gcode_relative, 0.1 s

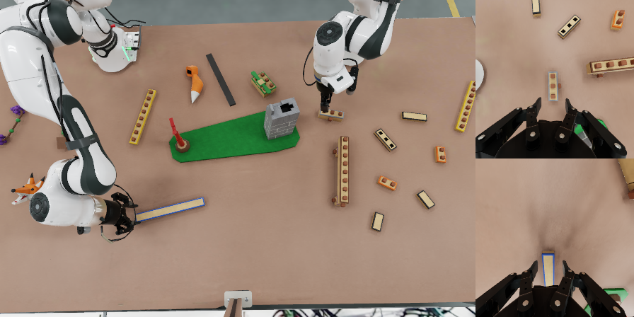R 703 -349 43, -9 31 -95, -97 -25 1, 58. L 306 363 100, 5 24 -97, 96 -29 -2, 58. Camera 867 30 1046, -34 -1 -94, 2 100 -2

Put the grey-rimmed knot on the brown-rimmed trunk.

T1 G91 G1 X0.3 Y0.3 Z0.2 A0.1 B0.1 C-0.2 S57.3
T2 G91 G1 X-1.0 Y-0.2 Z-3.4 A0.0 B-0.1 C0.2 S57.5
